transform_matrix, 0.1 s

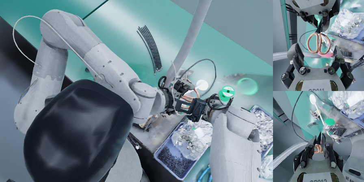R 429 -131 272, 40 44 -80, -82 -22 -53, 15. L 387 -69 302, 71 -29 -64, -70 -25 -66, 104. Camera 17 -169 1094, 31 28 -91, 67 -74 0
right matrix: 0.409 -0.821 0.398 0.429 -0.870 -0.219 0.441 -0.131 -0.275 -0.527 -0.804 0.272; gripper: 0.015
left matrix: -0.028 -0.705 0.709 0.387 -0.924 -0.252 -0.287 -0.069 0.381 -0.663 -0.644 0.302; gripper: 0.104

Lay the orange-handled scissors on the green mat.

right matrix: 0.409 -0.822 0.397 0.429 -0.870 -0.220 0.441 -0.131 -0.276 -0.525 -0.805 0.272; gripper: 0.010
left matrix: -0.026 -0.706 0.708 0.392 -0.925 -0.251 -0.285 -0.069 0.379 -0.663 -0.646 0.297; gripper: 0.105
